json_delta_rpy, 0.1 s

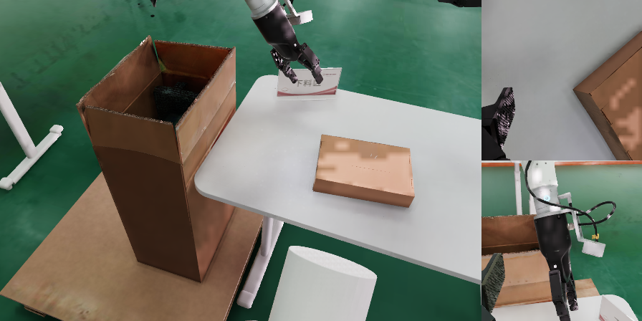R 388 -47 493, 21 97 -11, 98 -20 5, 97. L 460 162 173, 14 -54 -83, -42 -79 44, 89. Camera -421 16 756, 65 26 -71, 37 -93 0

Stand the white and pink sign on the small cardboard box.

{"left": {"position": {"x": 6.8, "y": 3.3, "z": 2.1}, "rotation": {"roll": 1.1, "pitch": -1.3, "yaw": -1.1}, "grip": 0.85}}
